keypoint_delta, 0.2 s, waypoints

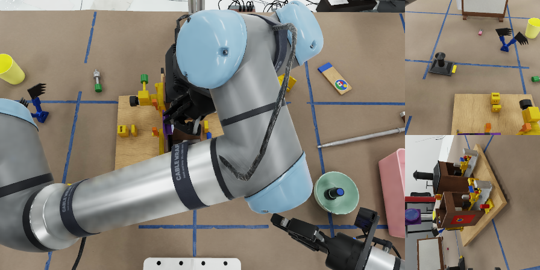R 177 621 22, -78 43 47, 36 90 -22, 27. L -66 507 228, -62 78 -3, -7 -1 100, 14. Camera 796, 1 94 35, 100 -1 0

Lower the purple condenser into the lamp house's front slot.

R499499499499497502503505499 L500574496501501489499501517
